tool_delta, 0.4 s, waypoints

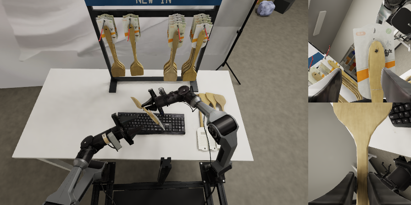R -47 780 435, -90 41 -13, 41 75 -52, 15. L -67 656 290, 90 -24 37, 40 78 -48, 50. Camera 1016, 0 86 51, 100 0 0

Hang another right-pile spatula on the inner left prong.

R487486506506494499485 L499509505496502500501
